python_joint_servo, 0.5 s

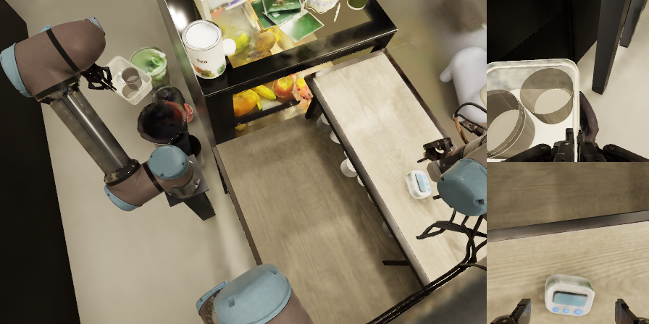R joints 98 -75 66 -85 -88 20, 591 -84 396, 8 3 -100, 21 98 5, 87. L joints 189 -43 80 -94 -107 -16, -141 860 -32, 37 -46 -81, -85 -53 -9, 4. Camera 94 -59 1056, 14 30 -94, 91 -42 0
right.servo_j([1.703, -1.313, 1.149, -1.479, -1.544, 0.358])
right.gripper.move(0.087)
left.servo_j([3.298, -0.759, 1.403, -1.640, -1.872, -0.272])
left.gripper.move(0.004)

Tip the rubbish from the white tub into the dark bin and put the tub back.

right.gripper.move(0.088)
left.servo_j([3.268, -0.544, 1.454, -2.094, -1.812, -0.255])
left.gripper.move(0.000)
